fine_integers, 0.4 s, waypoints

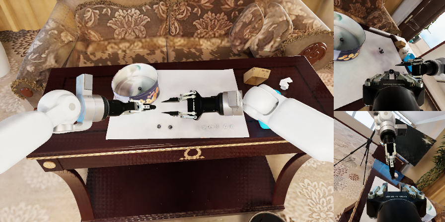R 648 36 137, 20 94 -26, 83 -3 55, 32. L 647 76 140, 41 -77 -49, -44 -63 64, 14. Camera 86 58 765, 66 -3 -75, -5 -100 0
64755,3619,13711,-12138,-18227,-15657,3184,64682,7642,14049,21499,-2881,7424,1360

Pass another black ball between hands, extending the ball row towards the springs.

65077,4418,13260,-12197,-18214,-15635,3160,64748,6187,13305,21475,-2861,7402,0
